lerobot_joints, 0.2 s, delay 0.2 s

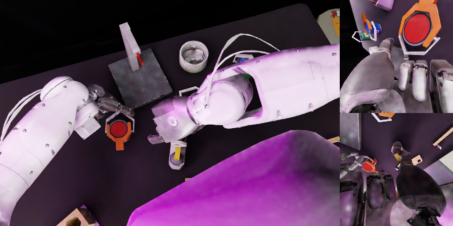R joints 104 -29 -30 106 -125 4 9, 366 23 130, 26 -4 -97, -17 -98 0, 82, tips -54 -53 195, -52 -153 200, -24 -81 96, -2 -80 90, 17 -88 80. L joints 85 -41 -16 75 -34 15 -38, 471 128 56, -41 -60 -68, 58 40 -71, 47, tips -47 69 189, -46 131 194, -24 86 93, -4 87 86, 15 92 76. Camera 187 88 795, 31 -10 -94, -31 -95 0
{"right_j1.pos": 104.1, "right_j2.pos": -28.7, "right_j3.pos": -29.8, "right_j4.pos": 106.1, "right_j5.pos": -125.4, "right_j6.pos": 4.4, "right_j7.pos": 8.9, "right_grip.pos": 87, "right_thumb_x.pos": -53.5, "right_thumb_y.pos": -53.4, "right_thumb_z.pos": 195.4, "right_index_x.pos": -51.7, "right_index_y.pos": -153.3, "right_index_z.pos": 199.5, "right_middle_x.pos": -23.5, "right_middle_y.pos": -80.7, "right_middle_z.pos": 96.0, "right_ring_x.pos": -1.9, "right_ring_y.pos": -80.4, "right_ring_z.pos": 89.5, "right_little_x.pos": 16.9, "right_little_y.pos": -87.8, "right_little_z.pos": 80.3, "left_j1.pos": 84.8, "left_j2.pos": -40.8, "left_j3.pos": -16.0, "left_j4.pos": 75.3, "left_j5.pos": -33.6, "left_j6.pos": 14.9, "left_j7.pos": -38.4, "left_grip.pos": 50, "left_thumb_x.pos": -46.7, "left_thumb_y.pos": 69.0, "left_thumb_z.pos": 188.5, "left_index_x.pos": -45.7, "left_index_y.pos": 131.5, "left_index_z.pos": 194.4, "left_middle_x.pos": -24.2, "left_middle_y.pos": 86.4, "left_middle_z.pos": 93.0, "left_ring_x.pos": -4.4, "left_ring_y.pos": 86.5, "left_ring_z.pos": 86.1, "left_little_x.pos": 14.6, "left_little_y.pos": 91.9, "left_little_z.pos": 75.9}

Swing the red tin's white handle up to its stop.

{"right_j1.pos": 104.1, "right_j2.pos": -28.7, "right_j3.pos": -29.8, "right_j4.pos": 106.1, "right_j5.pos": -125.4, "right_j6.pos": 4.4, "right_j7.pos": 8.9, "right_grip.pos": 90, "right_thumb_x.pos": -53.4, "right_thumb_y.pos": -53.7, "right_thumb_z.pos": 195.4, "right_index_x.pos": -51.5, "right_index_y.pos": -152.8, "right_index_z.pos": 199.7, "right_middle_x.pos": -23.6, "right_middle_y.pos": -80.7, "right_middle_z.pos": 96.0, "right_ring_x.pos": -1.9, "right_ring_y.pos": -80.4, "right_ring_z.pos": 89.5, "right_little_x.pos": 16.9, "right_little_y.pos": -87.8, "right_little_z.pos": 80.3, "left_j1.pos": 92.6, "left_j2.pos": -43.0, "left_j3.pos": -23.9, "left_j4.pos": 80.3, "left_j5.pos": -28.5, "left_j6.pos": 13.0, "left_j7.pos": -37.6, "left_grip.pos": 53, "left_thumb_x.pos": -46.4, "left_thumb_y.pos": 69.6, "left_thumb_z.pos": 188.5, "left_index_x.pos": -45.7, "left_index_y.pos": 131.5, "left_index_z.pos": 194.4, "left_middle_x.pos": -24.2, "left_middle_y.pos": 86.4, "left_middle_z.pos": 93.0, "left_ring_x.pos": -4.4, "left_ring_y.pos": 86.5, "left_ring_z.pos": 86.1, "left_little_x.pos": 14.6, "left_little_y.pos": 91.9, "left_little_z.pos": 75.9}
